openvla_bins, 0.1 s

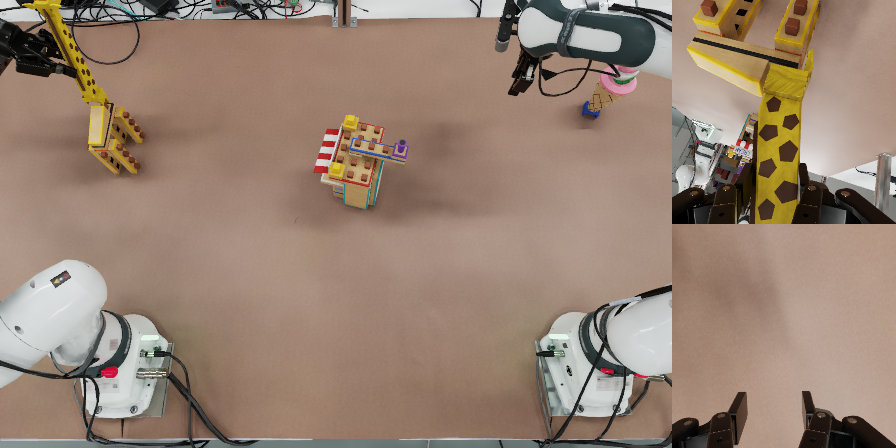R 428 -335 1012, 1 35 94, 29 -90 33, 50. L -600 -361 975, 86 29 43, -3 -80 60, 40. Camera 1038, -1 -35 -94

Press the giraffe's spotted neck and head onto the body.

128 128 128 128 128 128 140 128 129 129 129 128 128 0
